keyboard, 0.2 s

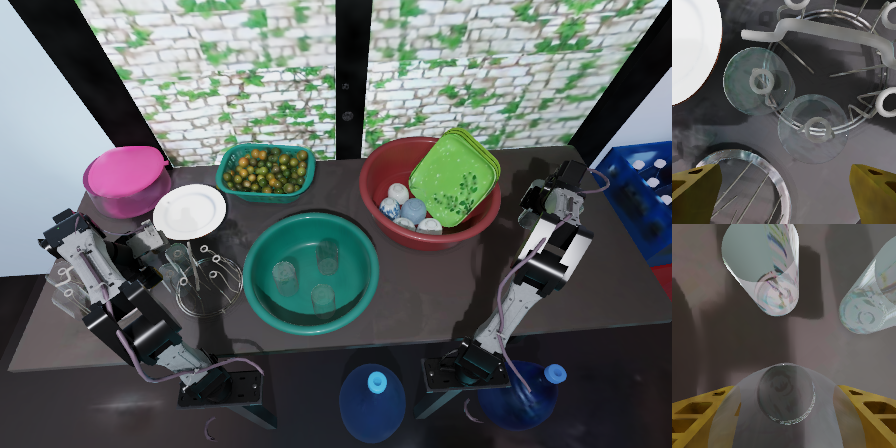R 583 879 657, 26 83 49, 82 9 -57, 54. L -485 786 434, 21 92 33, 59 15 -80, 76. Camera 995, -2 82 57, 100 3 0

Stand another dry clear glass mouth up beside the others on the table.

R> f5 w1 k1 q1 x41 L> f1 x1
